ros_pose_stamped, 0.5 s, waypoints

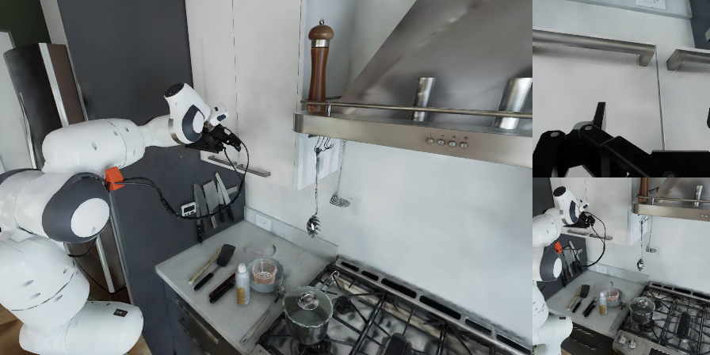R 600 238 629, 70 20 -68, -28 96 0, 89. Camera 23 -592 889, 64 68 -36, 73 -68 0
pose: {position: {x: 0.6003, y: 0.2384, z: 0.6293}, orientation: {x: -0.129, y: 0.908, z: 0.055, w: 0.394}}
gripper: {position: 0.0889}

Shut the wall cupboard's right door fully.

finished: true
